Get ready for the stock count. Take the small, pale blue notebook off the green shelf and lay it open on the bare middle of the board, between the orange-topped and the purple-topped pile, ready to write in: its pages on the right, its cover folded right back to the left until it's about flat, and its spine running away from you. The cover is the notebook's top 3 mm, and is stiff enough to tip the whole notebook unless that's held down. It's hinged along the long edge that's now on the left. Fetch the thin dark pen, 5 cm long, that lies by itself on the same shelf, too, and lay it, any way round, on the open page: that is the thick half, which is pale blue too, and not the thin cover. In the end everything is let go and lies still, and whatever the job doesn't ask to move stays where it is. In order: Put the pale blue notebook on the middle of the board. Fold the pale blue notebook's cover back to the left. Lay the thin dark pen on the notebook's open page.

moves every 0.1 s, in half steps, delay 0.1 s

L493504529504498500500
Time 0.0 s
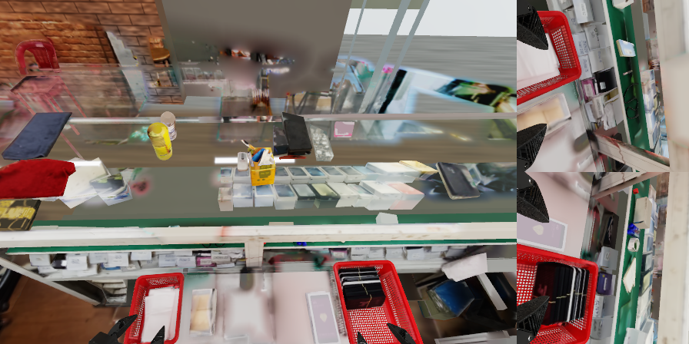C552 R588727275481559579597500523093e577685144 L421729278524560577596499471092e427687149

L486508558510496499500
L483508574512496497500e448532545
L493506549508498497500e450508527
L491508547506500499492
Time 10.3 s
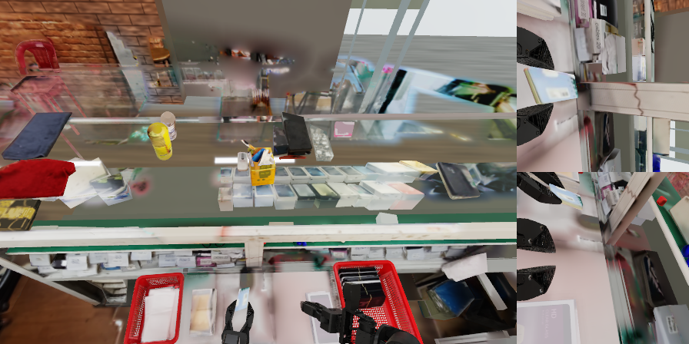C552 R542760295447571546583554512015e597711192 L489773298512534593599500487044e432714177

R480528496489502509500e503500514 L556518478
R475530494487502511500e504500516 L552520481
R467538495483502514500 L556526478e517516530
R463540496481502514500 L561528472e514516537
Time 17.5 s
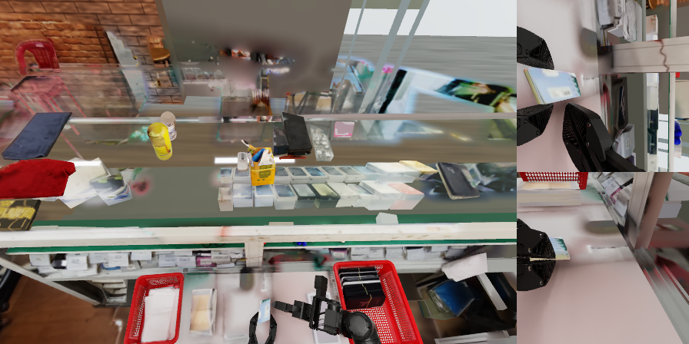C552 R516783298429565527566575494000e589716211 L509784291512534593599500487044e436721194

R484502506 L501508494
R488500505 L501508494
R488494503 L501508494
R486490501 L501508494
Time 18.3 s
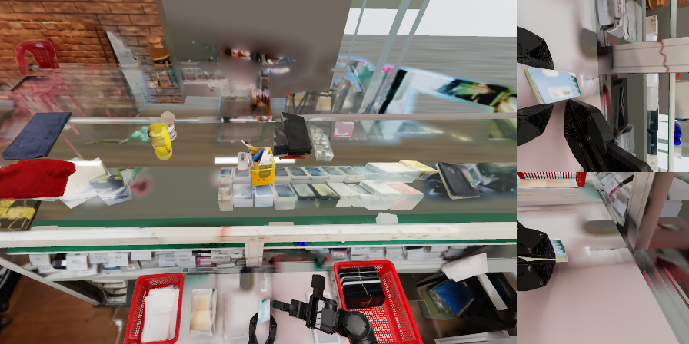C552 R514782299431567527568573493000e587717212 L509784291512534593599500487044e436721194

R484476500 L503508494
R480474500 L503508494
R478474500 L503508494
R476474500 L503508494
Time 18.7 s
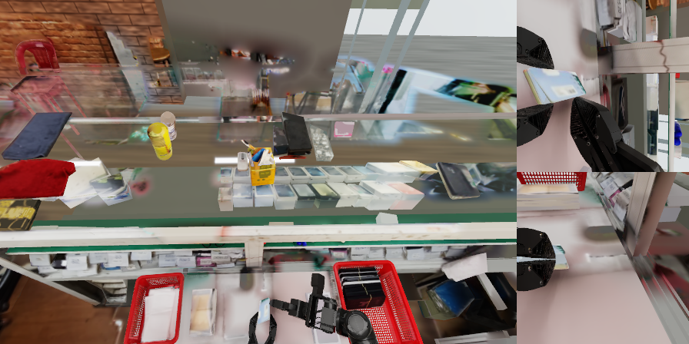C552 R514780299431567528568573493000e587717211 L509785291512534593599500487045e436721194

R480482500 L503508494
R486490497 L503508494
R494498497 L503508494
R496498498 L503508494
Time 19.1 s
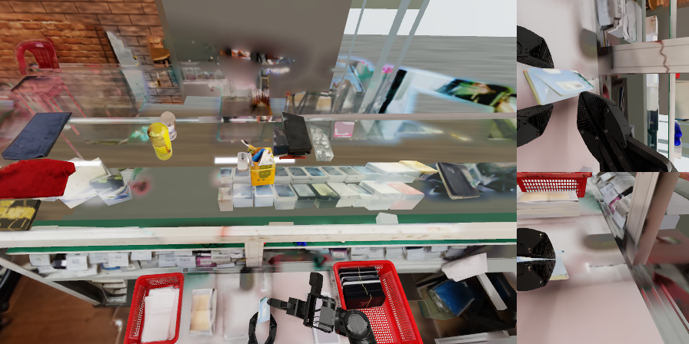C552 R511777299430565528567574493000e586717212 L508785291512534593599500487046e436721194

R496500498 L503508494
R498500498 L503506494
L503508494
L503508494
L503508494
L503508494
L503508494
L503506494
L503508494
R498514498500492500500 L503508494498502500514
R498526496500484500500 L503508494498502500511
R506528499500490496500 L500494482498502500512
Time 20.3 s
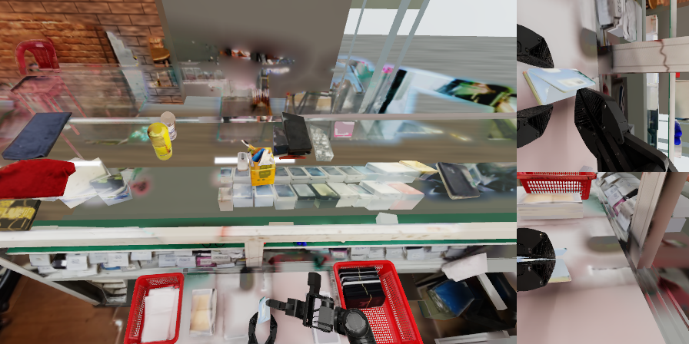C552 R510777299428564526566575495000e586717213 L509785291512534593599500487047e436721194

R513524505 L495482470498500500506
R506514503502500498514 L487456471e456488486
R507508505502500498507 L482432480e444484485
R507502507500502498505 L483438490
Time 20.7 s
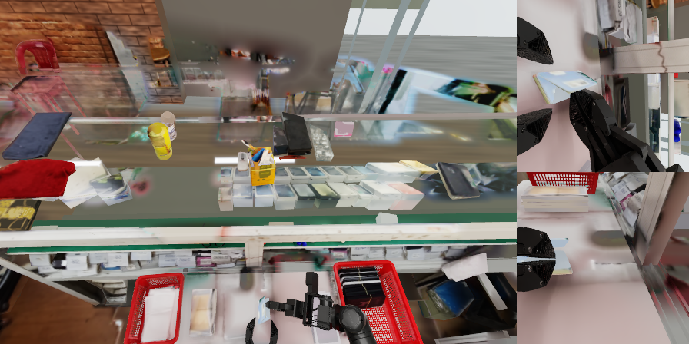C552 R509781298427565522566575499003e587717216 L507781286513536592599501486059e431719192

R507502505501504494514 L468450499
R502496504503504492515 L449456511500500500500
R500496504503504492513 L449462517
R500498504503506488520 L448462521
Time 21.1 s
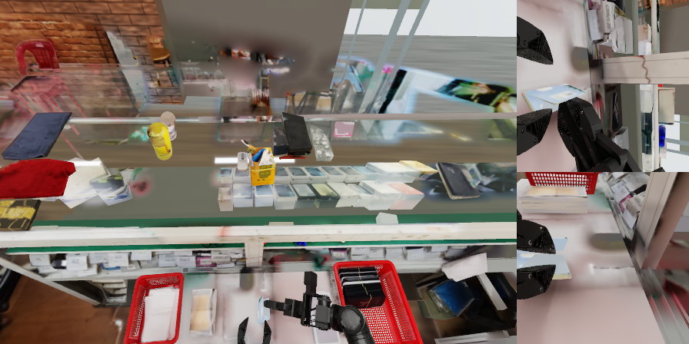C552 R508780298429566523568573500015e586717215 L500772285513536592599501486059e420716190

R498498504505506485516 L442464522500500498500
R498498502505506487512 L442466524
R500502502504506481516 L442462526500500500495e455474492
R496502500504506476513 L438464524498500500495e453470491
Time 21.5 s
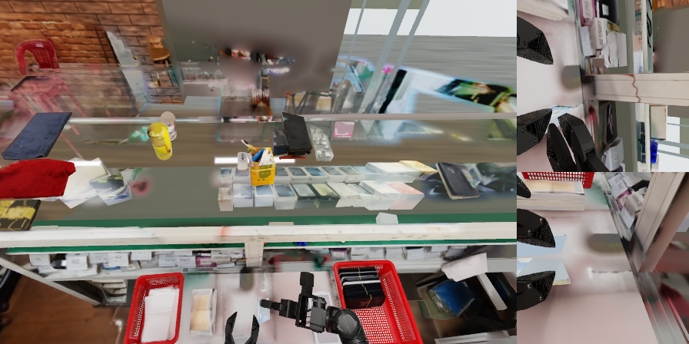C552 R507779299436572527574567499033e583718213 L490767289514538592599501485058e410711191

R496502500504506476510e493502495 L440462526
R496506500506506475513e496502498 L442464528502498500495
R494508499505502471510 L441462530
R494508501505502473508 L443464532502498500500
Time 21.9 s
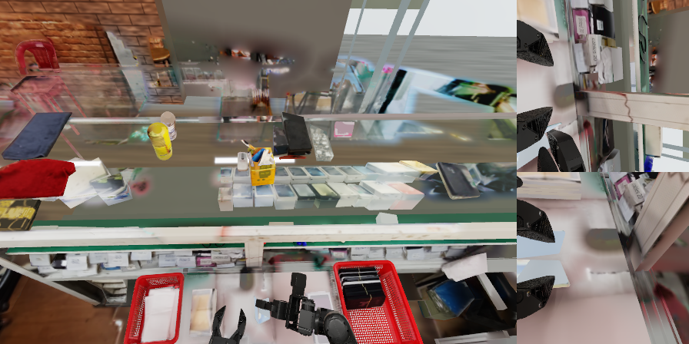C552 R505779299450580532585553498047e580719211 L478762293513540591599500485053e402706191

R496510500505504473510 L448462539502496500495
R498510500505504473508e489502509 L450462545504494498495
R498510500503504474506e496500517 L449460549506494497500e480484506
R502512498505502471505 L449460551506494499494
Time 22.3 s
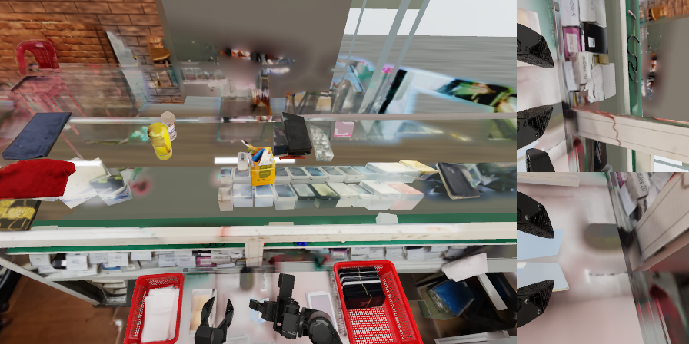C552 R503780299466587536593537498057e574721212 L467757300511540591599500488049e395701193

R502512500505502471500 L445460552504494500495
R500512500505502473500 L447460552504494500500
R502512500504502476500e490498525 L449458553506494501495
R502512500504502476500e495496529 L449458553506494499500
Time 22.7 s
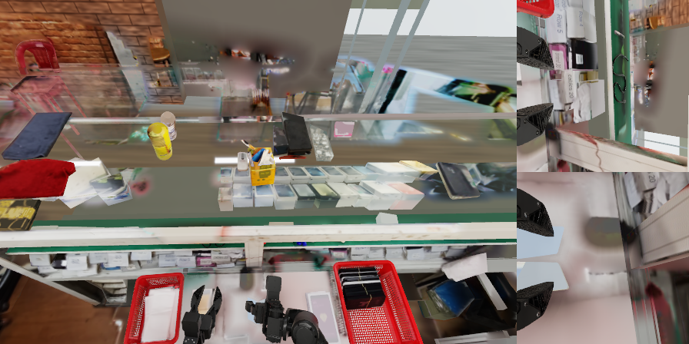C552 R502781299483590540598519498061e570721215 L457752308507539592600500492044e391697196

R504512500502500476500 L449458553506494499500
R504510500500500480500 L449456553506494499494e489488509
R504510500500500484500 L449458551506494499495e491490507
R504510500501500486500e496496524 L447458550506494499500
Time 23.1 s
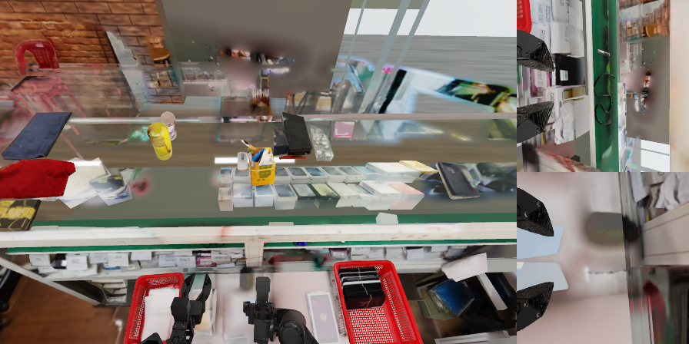C552 R502783299496591541600505498061e568721220 L447747318504538592600500496039e388695199

R504498498499500492500e508494523 L449464551504494500494
R506488497 L449464557504494502495
R508482501 L453466555506496501500
R520466504 L462478560506498499500
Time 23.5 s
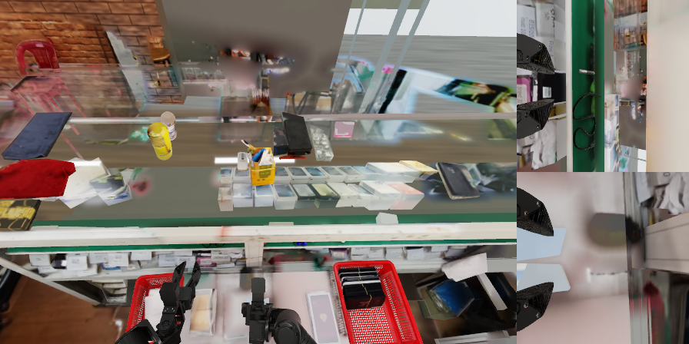C552 R501782298500591541600501499062e568720223 L437742327500537593600500500033e386693202

R536452502 L469490569
R537458504e533492511 L480492556e518526522
R548470499e547490507 L488492541e518524514
R564470498 L491494533
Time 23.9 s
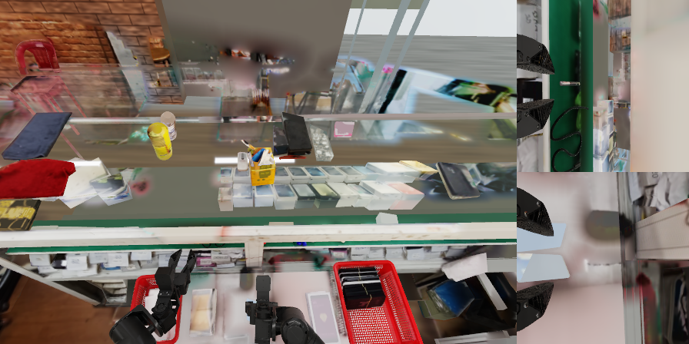C552 R506774298499591540600501499062e572719223 L432741338500537593600500500032e387695207

R570470497 L491492533
R572474493 L496492520
R575476490 L501494508
R582476492 L502492504
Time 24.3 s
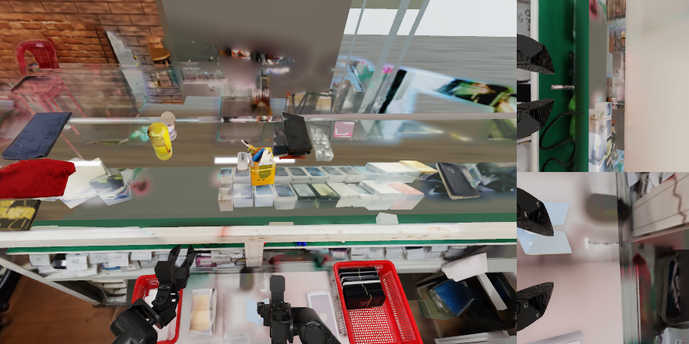C552 R518769296499591541600501499062e582717221 L430742342499536593600500501032e389697209

R554486497 L504492502
R550486497 L504492502
R552484493 L502494502
R560482496e558472494 L500496502
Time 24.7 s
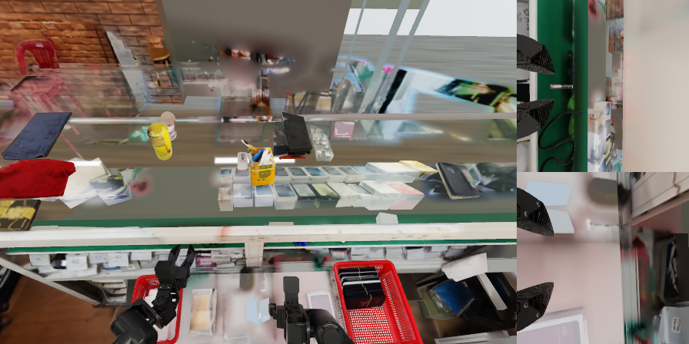C552 R528765295499591541600501499062e591714218 L431741342500536593600500501032e389697209

R548486495e554472499
R540488498
R530488499
R528490499
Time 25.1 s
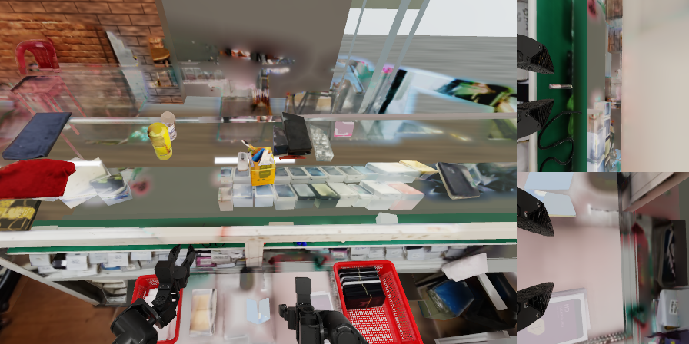C552 R536763294500591541600501499062e600710217 L431741342500535594600500501032e389697209

R524494498
R520494498e531478507
R518496498e531476511
R518494502
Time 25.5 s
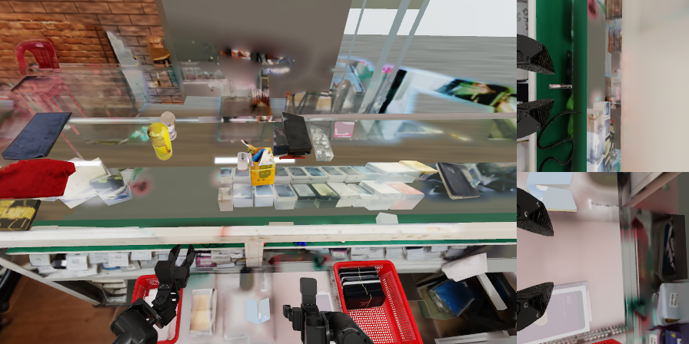C552 R539762293500591541600501498062e604707217 L431741343500535594600500500032e389697209

R514494501
R514494503
R514494503e521482508
R510498501e517484508
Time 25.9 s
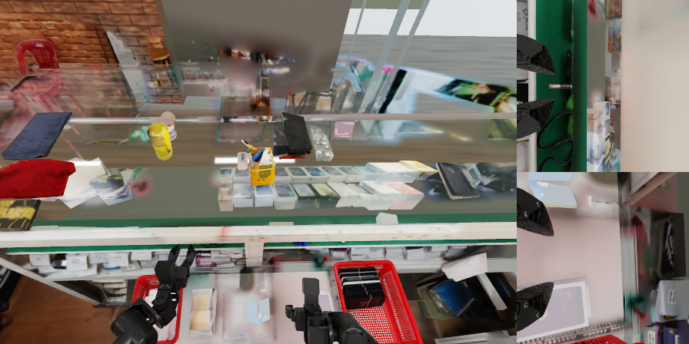C552 R541761293500591541600501499062e607705218 L431741343500535594600500500032e389697209

R506498503
R504498502
R506496503
R506498503
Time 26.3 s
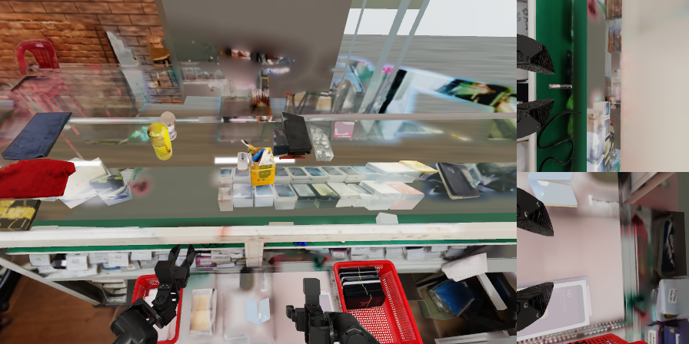C552 R541761293500591541600501499062e608703218 L431741343500535594600500500032e389697209

R504498504
R504498502
hold
hold
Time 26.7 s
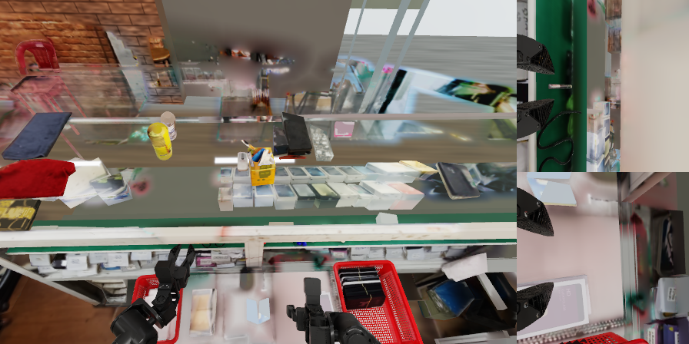C552 R542761293500591541600500498062e609703218 L431741343500535594600500500032e389698209

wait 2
L502508520500498500494
L502516538500498500494
L501516528498500500495
L498518524
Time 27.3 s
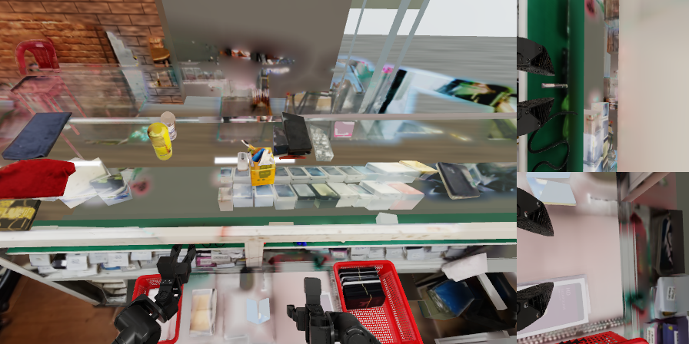C552 R542760293500591541600500498062e609703218 L431742347499535594600500501028e391700212

L501520526
L500520522
L499516514
L499516510
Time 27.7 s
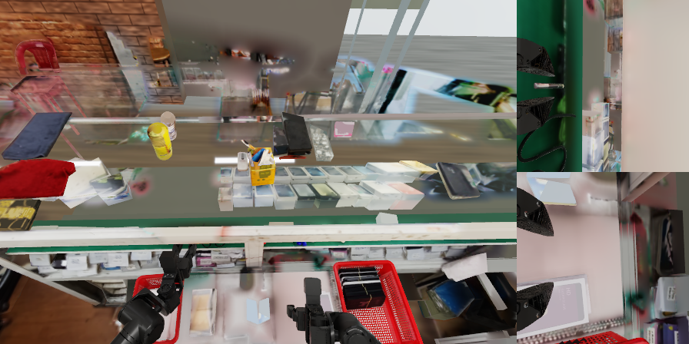C552 R542760293500591541600500498062e609703218 L431744352499535594600500501027e394702215

L500512504500498500494
L502508500500498500494
L500508498498500500488
L500508498498500500488
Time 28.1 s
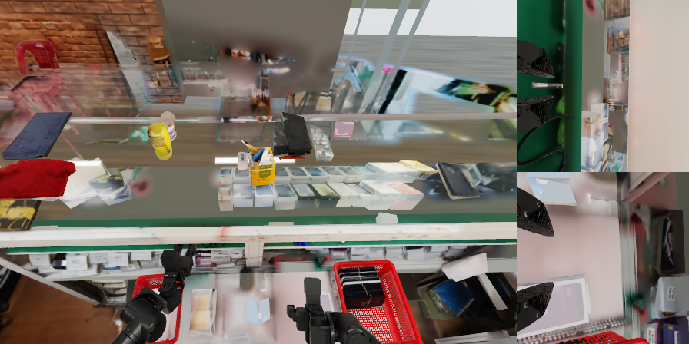C552 R542760293500591541600500498062e609703218 L431745353499534594600500502022e395703216

L500508496498500500489
L500508496498500500491
L500508496498500500493
L500508496498500500494
